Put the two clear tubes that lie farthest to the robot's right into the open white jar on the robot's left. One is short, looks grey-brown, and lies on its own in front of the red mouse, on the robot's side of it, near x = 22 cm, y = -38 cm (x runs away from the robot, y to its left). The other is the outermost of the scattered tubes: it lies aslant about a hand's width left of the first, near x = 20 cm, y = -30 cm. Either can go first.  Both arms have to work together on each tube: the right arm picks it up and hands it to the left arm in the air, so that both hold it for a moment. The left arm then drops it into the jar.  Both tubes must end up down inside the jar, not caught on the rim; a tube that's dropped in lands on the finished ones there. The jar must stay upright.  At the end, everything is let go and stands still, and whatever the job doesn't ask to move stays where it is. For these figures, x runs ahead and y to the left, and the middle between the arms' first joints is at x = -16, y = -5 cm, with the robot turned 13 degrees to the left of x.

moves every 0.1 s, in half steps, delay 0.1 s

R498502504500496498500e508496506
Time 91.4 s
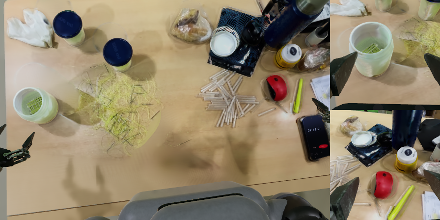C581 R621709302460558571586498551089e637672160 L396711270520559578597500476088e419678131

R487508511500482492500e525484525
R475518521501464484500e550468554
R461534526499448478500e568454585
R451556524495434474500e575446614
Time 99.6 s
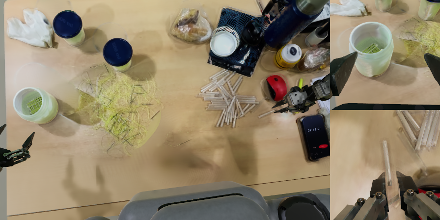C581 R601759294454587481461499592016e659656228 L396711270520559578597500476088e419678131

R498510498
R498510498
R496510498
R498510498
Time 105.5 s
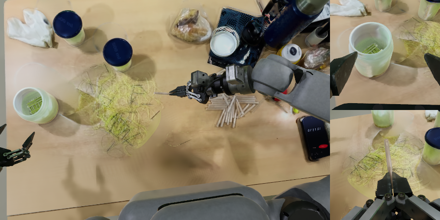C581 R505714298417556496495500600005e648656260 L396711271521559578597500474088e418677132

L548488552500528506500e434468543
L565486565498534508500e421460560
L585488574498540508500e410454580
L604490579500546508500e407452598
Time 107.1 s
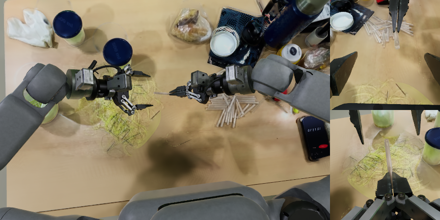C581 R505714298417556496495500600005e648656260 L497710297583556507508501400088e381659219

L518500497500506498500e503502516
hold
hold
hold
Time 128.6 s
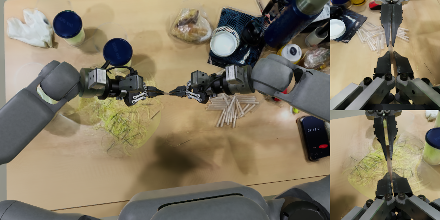C581 R505714298417556495494500600005e648656260 L502711297584555505505500400006e382660225

L500500500500500500495
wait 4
R500500500500500500517
R500500500500500500517
R500500500500500500514
R500500500500500500505
hold
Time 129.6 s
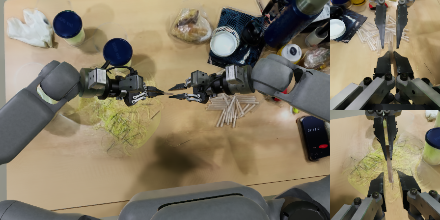C581 R505714298417556496494500600020e648656260 L502711297584555505505500400006e382660225

hold
hold
R508490500500500500521
R516482501500500500521
R518474503500500500515
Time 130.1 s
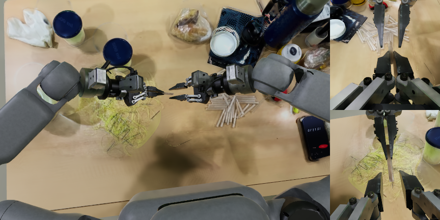C581 R506713298417556495494500600031e648656259 L502711297584555505505500400006e382660225

R516476501
R508484500
R502492500
R498496498
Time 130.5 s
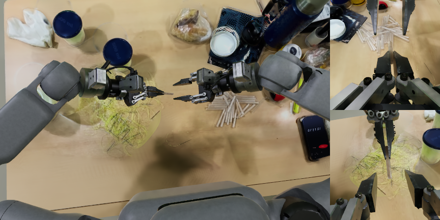C581 R508710298417556495495500600040e650656257 L502711297584555505505500400006e382660225

R498496498
hold
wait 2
L473502515500496502495e497500488
L396512547504484510495e488502453
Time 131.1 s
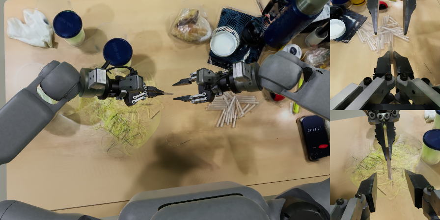C581 R508710298417556495494500600040e650656257 L501711297584555505505500400006e382660223

L284524578503466522495e482502407
L186528576499452532495e484500371
L286514544499466520495e492500418
L259510507495460522495e498496408
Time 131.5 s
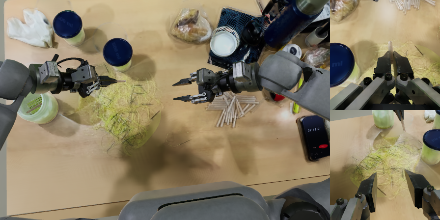C581 R508710298417556495494500600040e650656257 L454716310569568524530504405006e380660204

L186514451485452529495e506492380
L253504469489456520495e506492408
L295492440489462514495e512492424
L298492405485464515495e516490421
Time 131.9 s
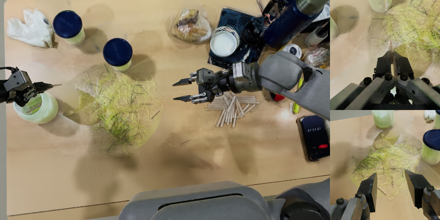C581 R508710298417556495494500600040e650656257 L409718300552580531550501414006e381658186

L312488413487462511495e517490425
L430492463494484504495e507494474
L486500493
hold
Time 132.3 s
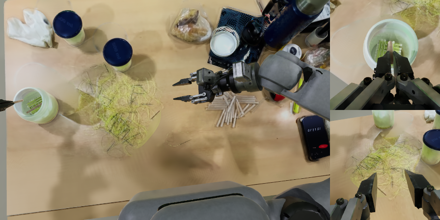C581 R508710298417556495494500600040e650656257 L385717289542584535564500423006e382657178

hold
hold
L502512502
L506522504498502504495
L508520502
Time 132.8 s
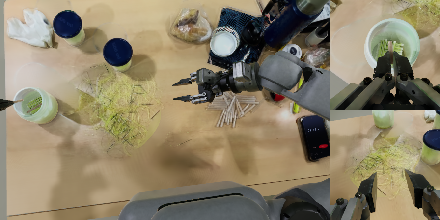C581 R508710298417556495494500600040e650656257 L385718289541584535565501424006e382657178

L510522504498504502495
L510526504498504502495
L512532505496504504495
L510526504
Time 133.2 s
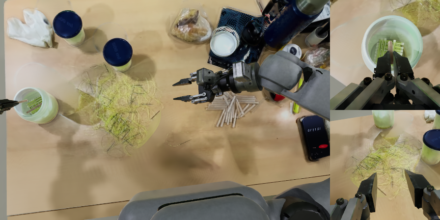C581 R508710298417556495494500600040e650656257 L387723291540586533563501422006e382657180

L512526505496502502495
L512528505496504502495
L514532507496504504495
L510528504
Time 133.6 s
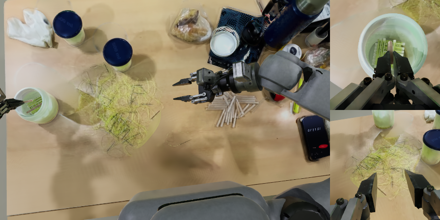C581 R508710298417556495494500600040e650656257 L388727292539587531561500421006e381658182

L512526505498504502495
L510528504496504504495
L512530505496504504495
L512526505
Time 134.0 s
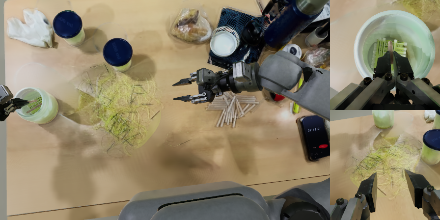C581 R508710298417556495494500600040e650656257 L390733293537589528560501420006e381658184

L506516502498502502514
L504506500498502500513
L502502500500502500511
L502500500
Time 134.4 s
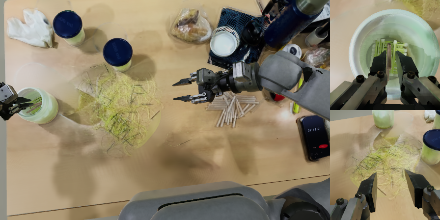C581 R508710298417556495494500600040e650656257 L391735293536589527559500419017e381658185

hold
hold
hold
L498488498
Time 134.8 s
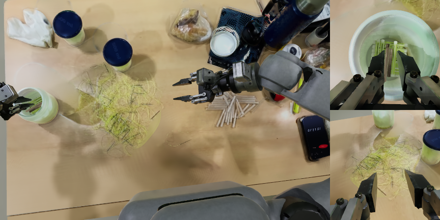C581 R508710298417556495494500600040e650656257 L391735293536589527559501419017e381658185

L498476498
L496468500
L496468502
L494468500502498498500
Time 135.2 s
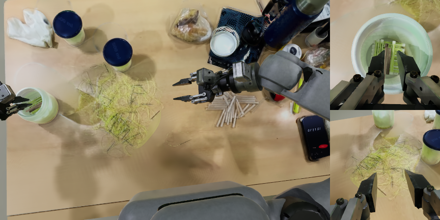C581 R508710298417556495494500600040e650656257 L391730293537589526559500419017e381658185

L494466500504496496500
L492466498504496496500
L494468498504496496500
L494468498504496494500
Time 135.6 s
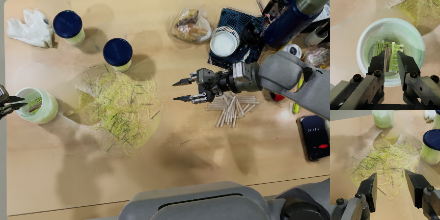C581 R508710298417556495494500600040e650656257 L390724292538588529561500420017e381658183

L494476498
L492476500504496496539
L494472498504496496539
L490468498504496496530
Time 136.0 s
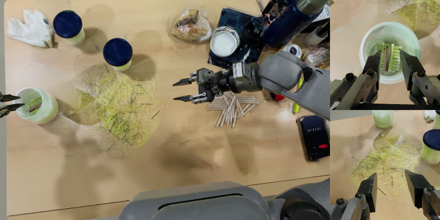C581 R508710298417556495494500600040e650656257 L389721291540586532562500422035e382658181

L492466498504496494512
L492470498504496496500e502510490
L494482500e502510494
L498494502
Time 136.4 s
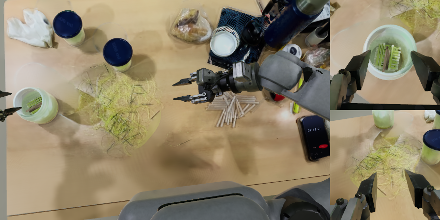C581 R508710298417556495494500600040e650656257 L387715291541584535564500423056e382658179

L500498500
hold
hold
hold
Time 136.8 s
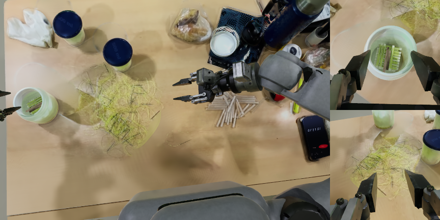C581 R508710298417556495494500600040e650656257 L387715291541584535564500423056e382659179

hold
hold
hold
hold
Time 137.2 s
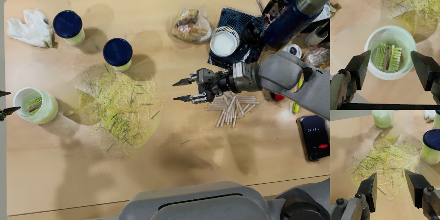C581 R508710298417556495494500600040e650656257 L387715291541584535564500423056e382659179

hold
hold
hold
hold
